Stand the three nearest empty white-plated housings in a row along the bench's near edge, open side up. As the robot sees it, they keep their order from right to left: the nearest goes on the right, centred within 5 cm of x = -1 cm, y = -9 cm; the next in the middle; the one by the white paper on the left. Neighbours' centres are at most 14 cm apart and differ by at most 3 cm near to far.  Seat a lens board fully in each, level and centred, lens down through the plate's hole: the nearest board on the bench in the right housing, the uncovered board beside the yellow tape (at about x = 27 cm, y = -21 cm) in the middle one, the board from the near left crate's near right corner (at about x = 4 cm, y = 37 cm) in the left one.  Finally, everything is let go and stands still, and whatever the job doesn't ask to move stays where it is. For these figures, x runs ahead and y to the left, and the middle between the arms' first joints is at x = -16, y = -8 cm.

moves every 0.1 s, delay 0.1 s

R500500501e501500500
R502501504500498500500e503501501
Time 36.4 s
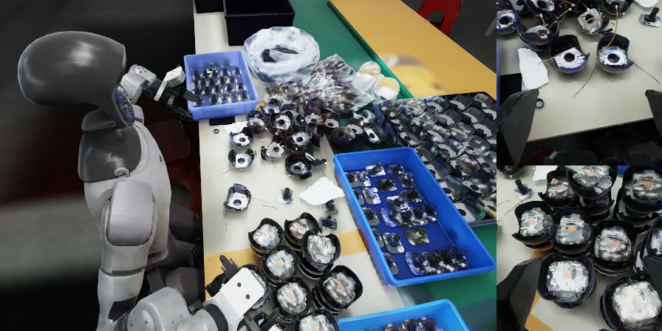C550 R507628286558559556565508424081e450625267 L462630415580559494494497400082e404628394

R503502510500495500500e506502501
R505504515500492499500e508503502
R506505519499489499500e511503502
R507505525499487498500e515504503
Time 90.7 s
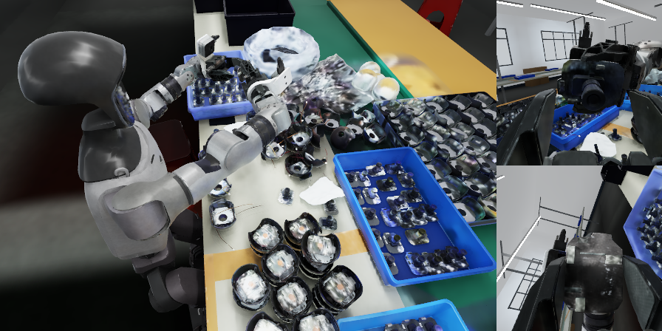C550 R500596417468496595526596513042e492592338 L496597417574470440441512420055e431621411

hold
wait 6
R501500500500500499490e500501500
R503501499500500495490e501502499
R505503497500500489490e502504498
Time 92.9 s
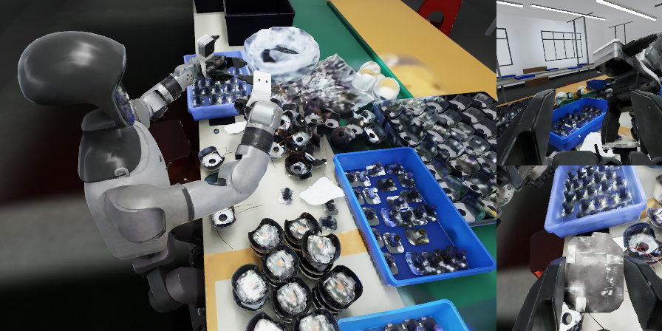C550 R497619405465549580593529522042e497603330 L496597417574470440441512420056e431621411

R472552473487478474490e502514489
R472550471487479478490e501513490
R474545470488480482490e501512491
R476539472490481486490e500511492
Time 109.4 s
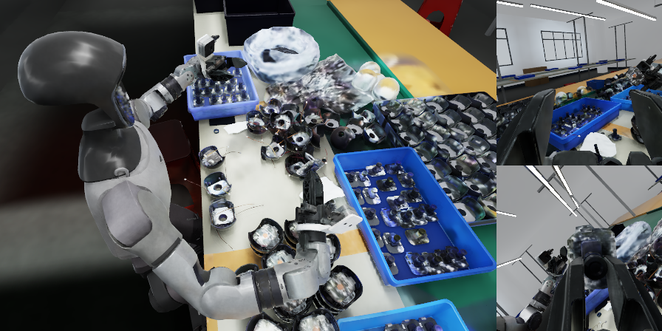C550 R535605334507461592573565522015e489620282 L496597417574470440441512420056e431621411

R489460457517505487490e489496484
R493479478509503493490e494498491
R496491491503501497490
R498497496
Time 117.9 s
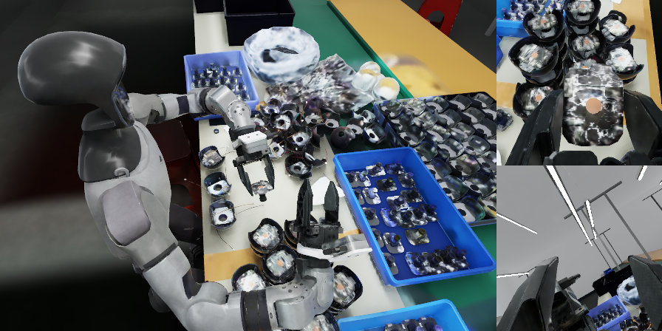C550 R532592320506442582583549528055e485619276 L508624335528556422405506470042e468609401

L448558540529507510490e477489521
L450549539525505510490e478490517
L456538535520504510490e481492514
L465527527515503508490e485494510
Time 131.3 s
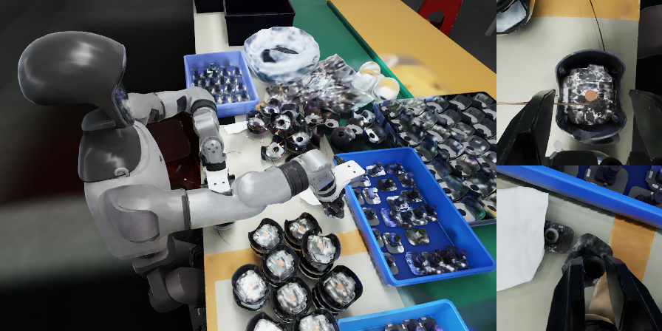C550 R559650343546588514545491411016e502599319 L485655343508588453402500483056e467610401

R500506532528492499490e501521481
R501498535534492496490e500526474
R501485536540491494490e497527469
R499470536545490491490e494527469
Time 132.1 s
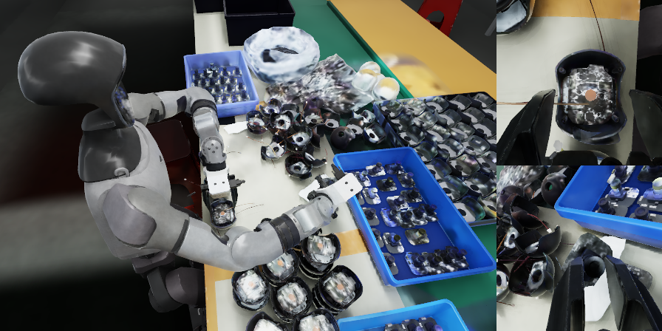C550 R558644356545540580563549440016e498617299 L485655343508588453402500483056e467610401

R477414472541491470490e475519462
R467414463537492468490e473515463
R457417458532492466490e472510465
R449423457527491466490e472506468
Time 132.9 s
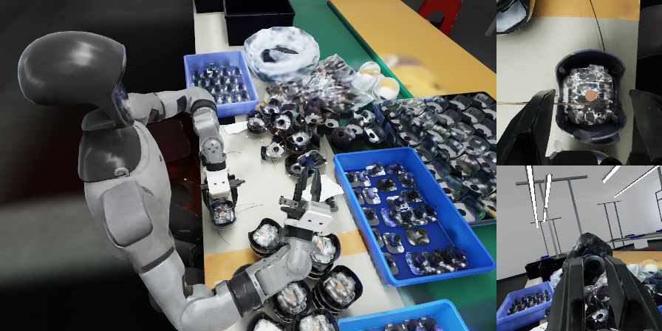C550 R531601335519455587598518488016e480625276 L485655343508588453402500483056e467610401

R463474480508495482490e486497487
R476483486505497489490e490498492
R488490491503500494490e494499495
R496495494
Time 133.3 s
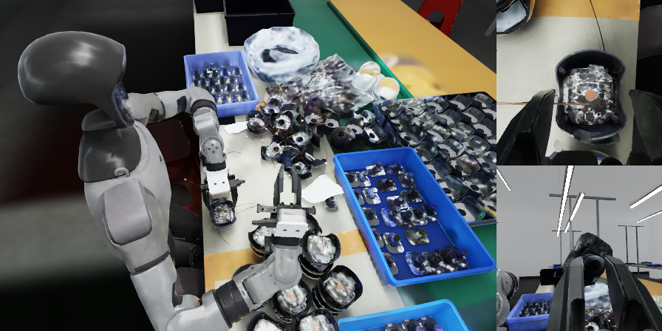C550 R519593330503446584600499496016e476624272 L485655343508588453402500483056e467610401

R499498495
R500500495
R501500495
R501500495
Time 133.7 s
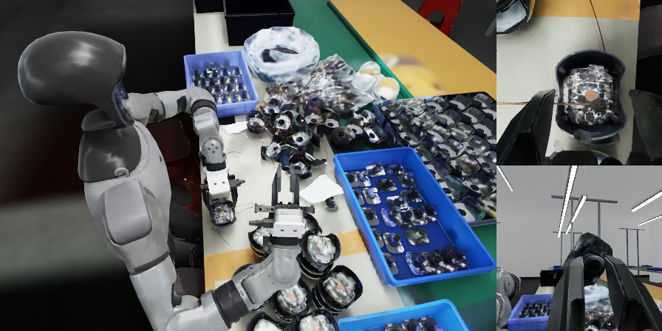C550 R519592329503445583600498496016e476624272 L485655343508588453402500483056e467610401

R501499497
R500500498
hold
hold
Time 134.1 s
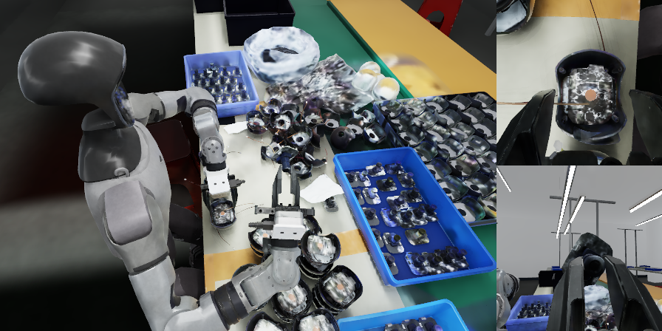C550 R519592328503445583600498495016e475624272 L485655343508588453402500483056e467610401

L501496494496499502500e500501499
L504483478484496506500e499506498
L511462458467492512500e498511497
L521435445449488515500e496517496
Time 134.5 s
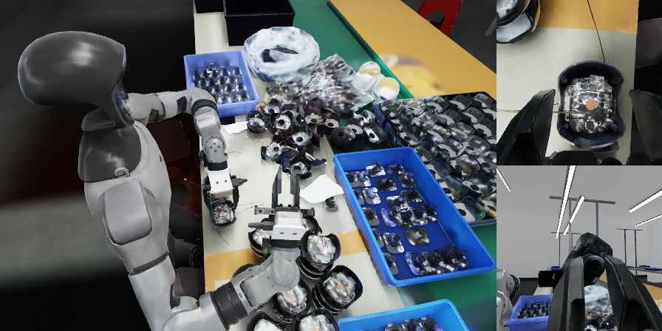C550 R519592328504445583600498494016e475624272 L486652339507583445402494480056e467612401

L538407450436484515500e495520495
L554385472428480513500e493521494
L565376505426477509500e492520494
L566385536431476504500e492518495
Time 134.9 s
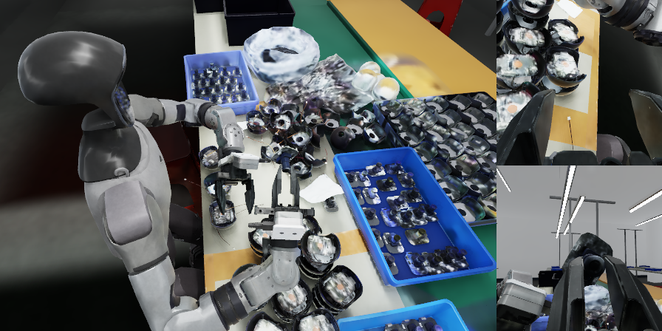C550 R519592328504445583600498494016e475624272 L499623324512527404411460478056e465618399

L556408552443478501500e493515496
L537440546462484499500e495510497
L517470527480492499500e497505499
L504488510492498499500
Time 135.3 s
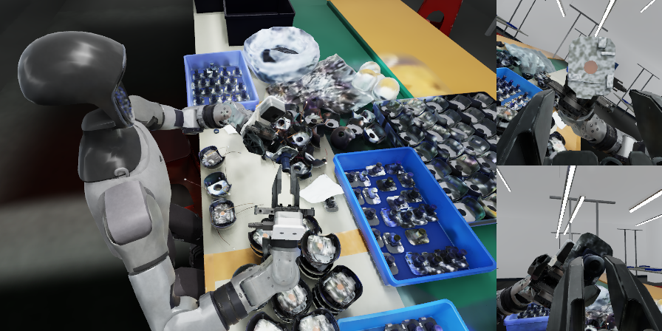C550 R519592328504445583600498494016e475624272 L516596338535470411417446486056e463623398

L499496502
L499498500
L499498500
L499499500
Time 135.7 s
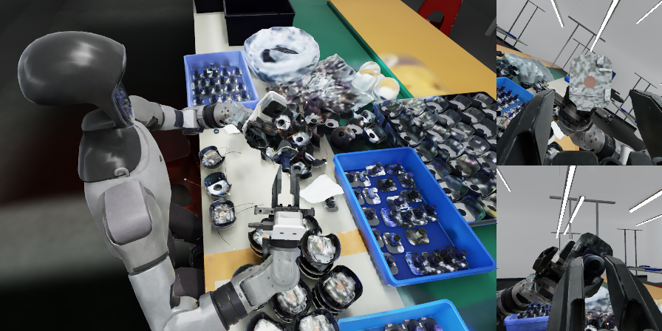C550 R519592328504445583600498494016e475624272 L517594339536466413417446487056e463623398

L498499499
hold
hold
hold
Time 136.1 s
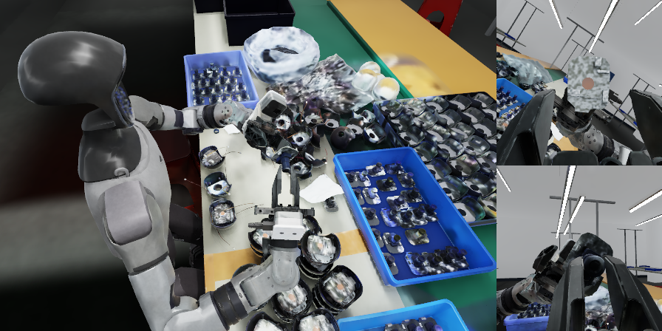C550 R519592328504445583600498494016e475624272 L517594339535465413417446488056e463623397

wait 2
L504498494e505499496
L510492483e514495489
L513490478e518493486
L510495486e511495491
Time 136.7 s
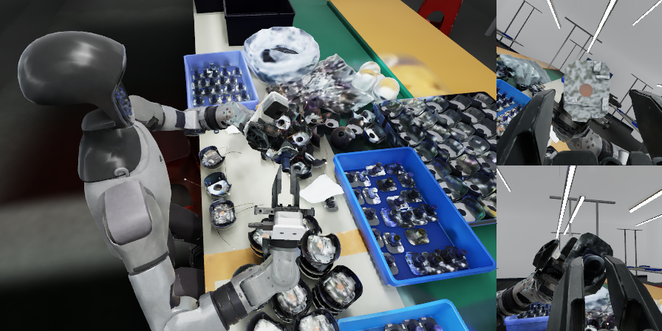C550 R519592328504445583600498494016e475624272 L518592335534464413416446489056e465623396

L505501495
L502502500
L501500500
hold
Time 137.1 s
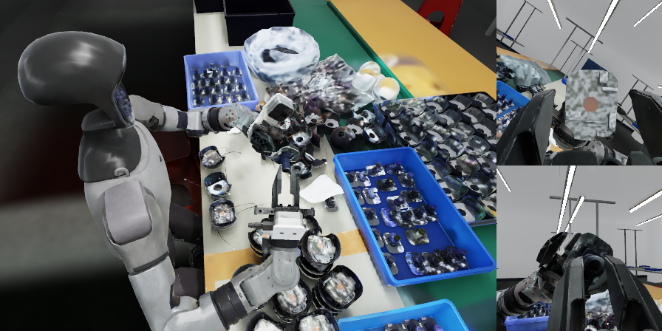C550 R519592328504445583600498494016e475624272 L520591333535465413417446488056e467622394

hold
L501500499501500500492
L501500499501500500492
L501500500501500500484
L500500500500500500484
L500500500500500500484
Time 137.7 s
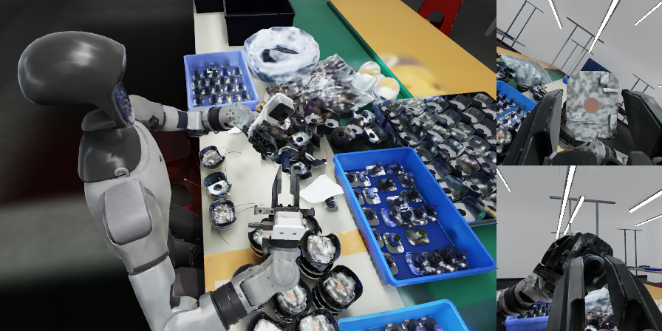C550 R519592328503445583600498494016e475624272 L520591333535465413417446488041e467622394

L500500500500500500484
L500500500500500500492
L500500500500500500492
L500500500500500500492
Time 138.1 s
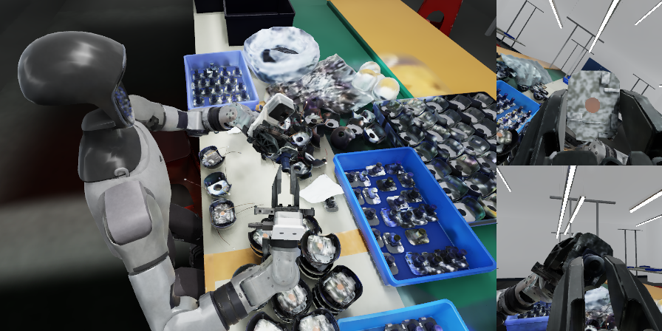C550 R519592328503445583600498495016e475624272 L520591333535465413417446488037e467622394

hold
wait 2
R500500500500499500540
R500500500500500500540
R501500500500500500531
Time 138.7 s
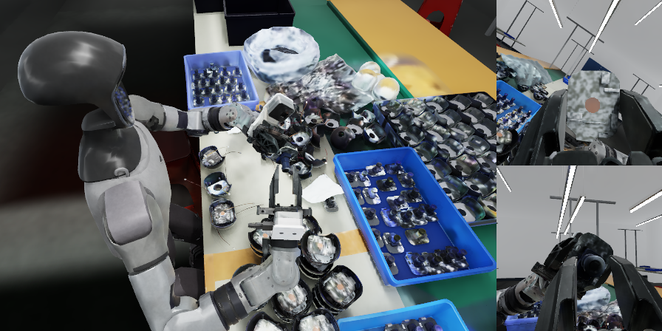C550 R519592328503445583600498495035e475624272 L520591333535465413417446488037e467622394

R501500500500500501512
hold
hold
hold
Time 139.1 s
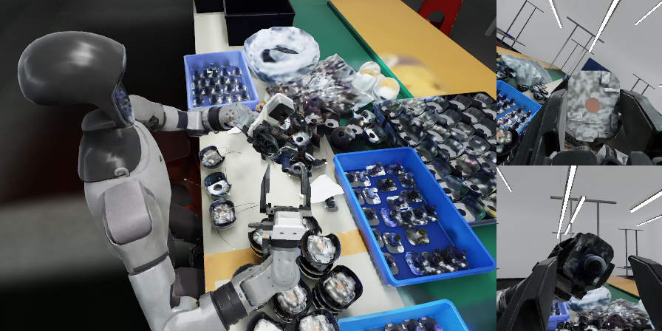C550 R519592328503445583600498495056e475624271 L520591333535465413417446488037e467622394

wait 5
L499502502501499500490e498501502
L496509510505497498490e492503508
L492520520510495497490e482505515
L486531530516493495490e472507522
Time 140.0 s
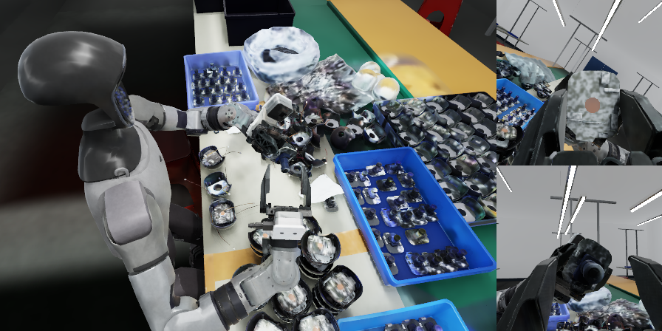C550 R519592328503445583600498495056e475624271 L520593335537469413417447484037e465622396

L480540535523492495490e463506526
L472549538530492495490e455502528
L465557539537493497490e450496528
L458562540542495499490e446489526
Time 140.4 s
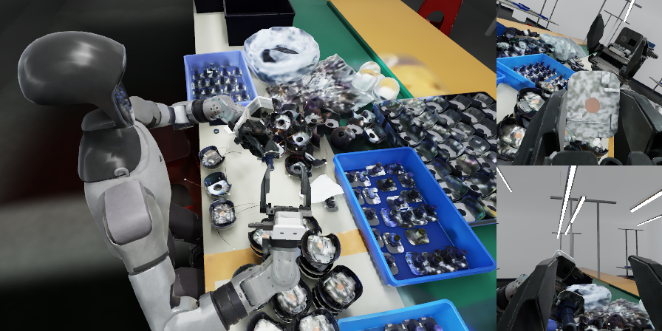C550 R519592328503445583600498495056e475624271 L513610349546495411418458460037e452623405

L453563539546498503490e447482521
L448562538548501506490e451475517
L446557538547504508490e457469512
L446549537545506510490e464467508
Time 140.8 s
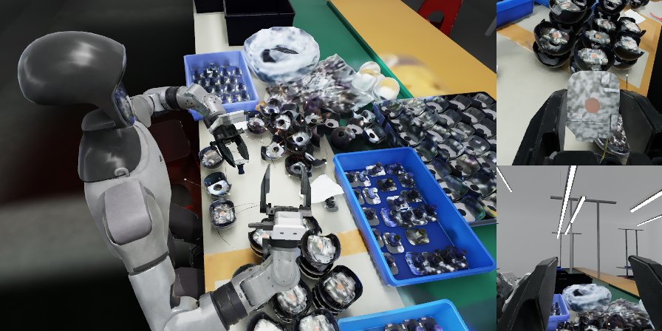C550 R519592328503445583600498495056e475624271 L495633363545544423421480442037e434617412

L450538534540508510490e473467505
L456528529534508510490e481471502
L466520523526507508490e487476501
L478512515516505505490e493485500
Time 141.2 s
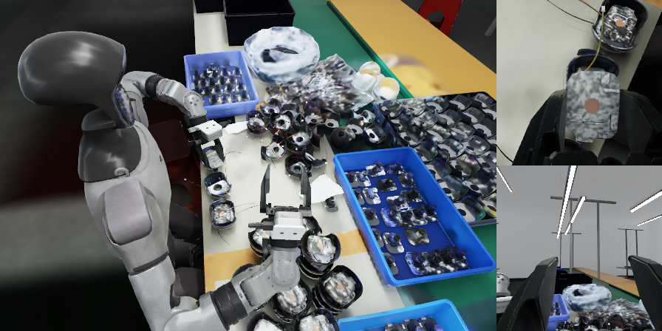C550 R519592328503445583600498495056e475624271 L478646374531580448417497445037e424606414

L490506509508502503490e496493500
L497503505503500501490
L498502503
L497503503
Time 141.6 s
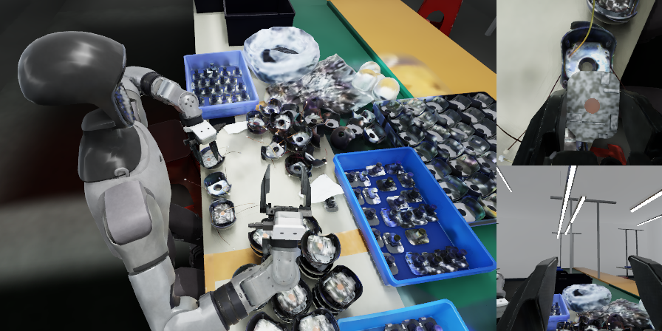C550 R519592328503445583600498495056e475624271 L474647376528585455415500448037e423603414

L498502502
L498503503
L499502502
L499502502
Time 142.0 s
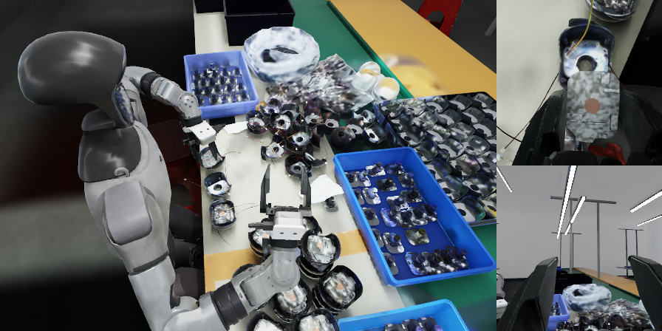C550 R519592328503445583600498495056e475624271 L474648377527585456415500448037e423603414

hold
hold
hold
hold
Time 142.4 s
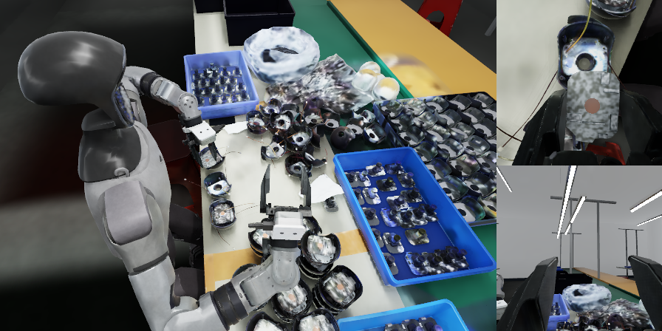C550 R519592328503445583600498495056e475624271 L474648377527586456415500448037e423603414

hold
L504502495
L507504491500499500490
L506507487499498502490
L500511486499498505490
L500512487499498505490
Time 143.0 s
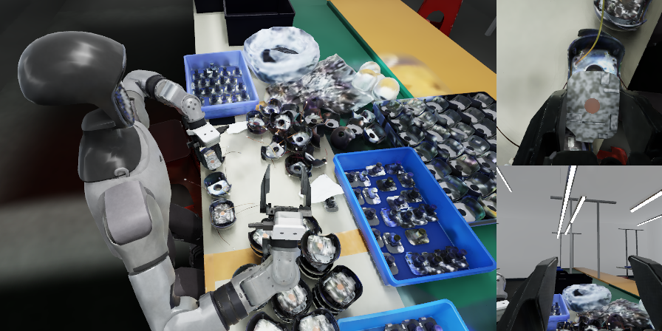C550 R519592328503445583600498495056e475624271 L478648374530585457416503446037e428607415

L500514488500499504490
L500514489500499503490e514511498
L501513490e513509498
L501512490
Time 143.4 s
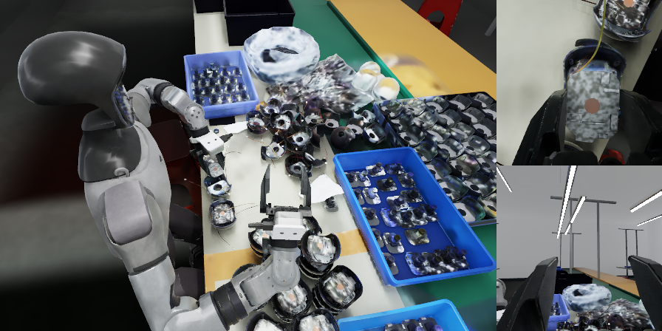C550 R519592328503445583600498495056e475624271 L479652371530585457417502445037e434612414

L501509491
L500509494
L500509495
L501508495
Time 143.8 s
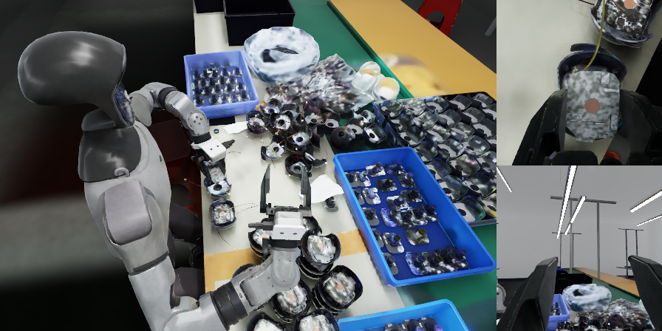C550 R519592328503445583600498495056e475624271 L480655368528586457417499445037e436614413

L500506497
L500505498
L500505498
L499506498e500496501
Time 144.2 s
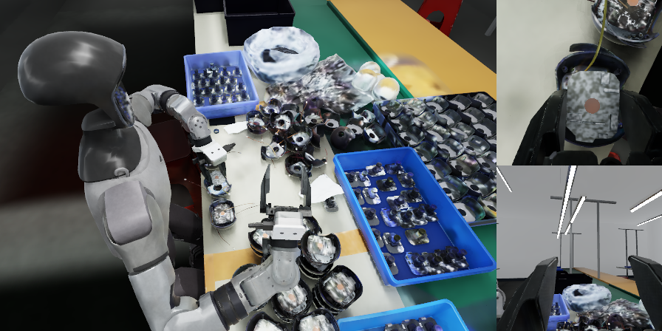C550 R519592328503445583600498495056e475624271 L480657368528586457417500444037e437616413

L499505498e500495502
L499505498
L499504495
L499504497
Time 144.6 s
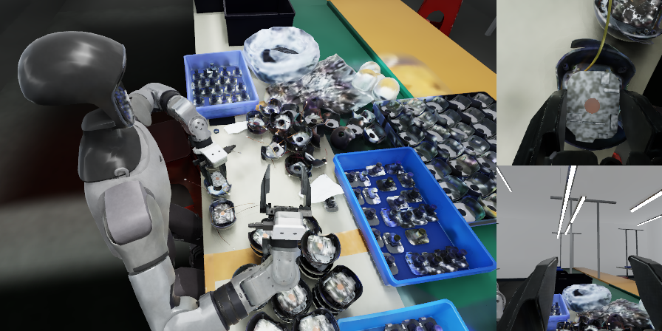C550 R519592328503445583600498495056e475624271 L480659368528586458417500444037e436615413

L499505497
L499505497
L499505498
L499504497
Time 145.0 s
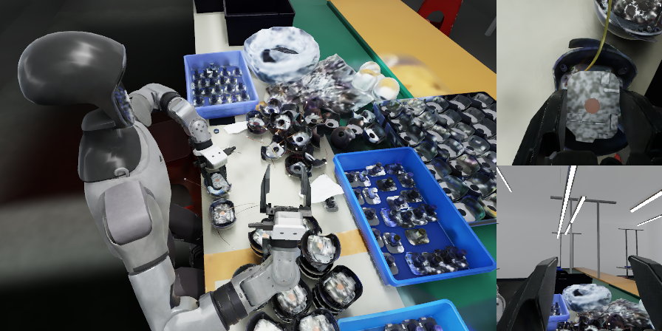C550 R519592328503445583600498495056e475624271 L480660368528586458417500444037e436615413

L499504497
L499504497
L499504497
L499504497
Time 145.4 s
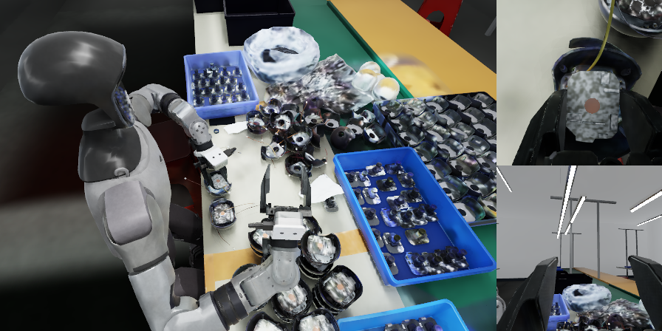C550 R519592328503445583600498495056e475624271 L481662368529586458417500444037e436616413

L499504497
L499504497
L499504496
L498502496
